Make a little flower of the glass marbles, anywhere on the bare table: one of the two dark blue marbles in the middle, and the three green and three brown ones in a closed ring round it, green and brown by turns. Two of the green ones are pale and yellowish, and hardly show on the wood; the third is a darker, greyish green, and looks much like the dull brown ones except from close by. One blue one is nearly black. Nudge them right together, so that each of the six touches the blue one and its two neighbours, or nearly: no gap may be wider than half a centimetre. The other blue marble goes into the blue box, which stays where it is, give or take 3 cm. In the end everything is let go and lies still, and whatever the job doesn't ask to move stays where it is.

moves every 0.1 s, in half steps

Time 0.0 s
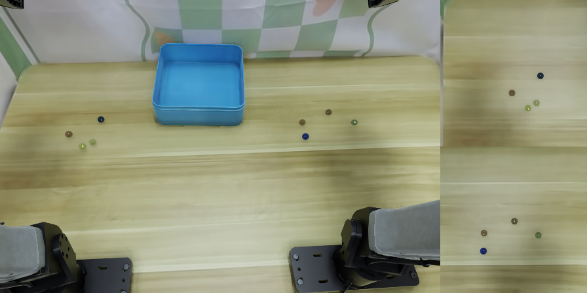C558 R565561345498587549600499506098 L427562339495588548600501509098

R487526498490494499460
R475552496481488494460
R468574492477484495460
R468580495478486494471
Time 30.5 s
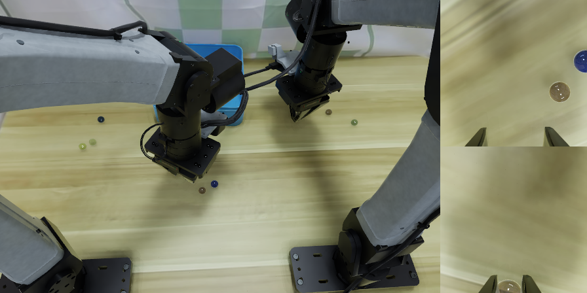C558 R544626346500600499590500543013 L488627312497600498589501454030

R467456477508500502500 L460458536508516493500
R468468467505502502500 L458464535508518493500
R463474454503500501500 L447468536506518494500
R450474443 L428468544507518496500
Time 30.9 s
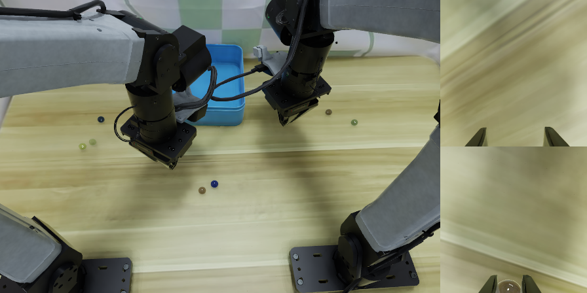C558 R537622341500600501589500545013 L479624318498600498587500450030

R467476461 L451472531507518496500
R467478461505502502500 L449474528505520497500
R463482454503500501500 L438476532505518497500
R452482442 L425476541505518497500
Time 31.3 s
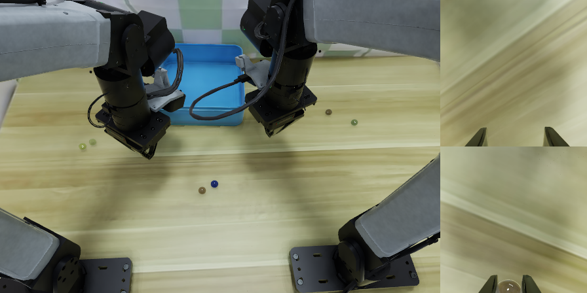C558 R528621332500600501587499549013 L467623323499600497584500446030

R469482460 L448476531507518496500
R469484460503504501500 L449476532507520496500
R463488454503502501500 L442478539508520498500
R453488444 L428478547508518498500
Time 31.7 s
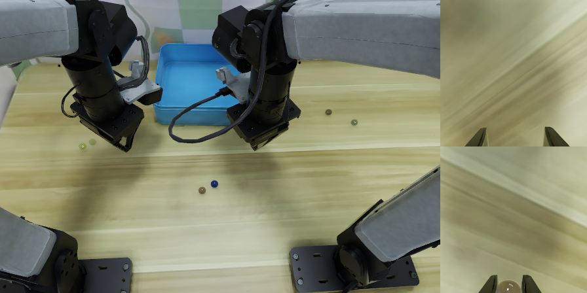C558 R520620324501600500586499552013 L457623327499600497582499443030

R471488459503502501500 L450480539506518499500
R472490461 L448486538504520500500
R466494455503502501500 L440490540504520500500
R463494454 L436490542504518500500
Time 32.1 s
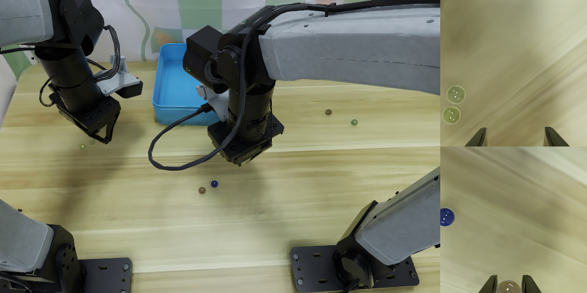C558 R513621316502600500584499554013 L447623331500600496579498438030

R468498463502500504500 L443494538505522502500
R475502471502500504500 L451496536507522501500
R480504477 L461496533507520501500
R487510484 L472500527507514501500
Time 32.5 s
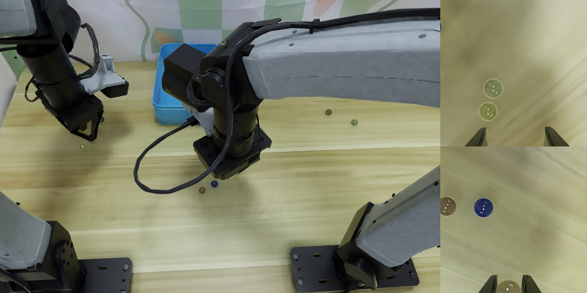C558 R509622311501600501583499555013 L440625333500600496574497433030

R492516490 L481504524508510502500
R498520492 L485506518505506502500
R501520493 L486510508
R502512495 L486508503
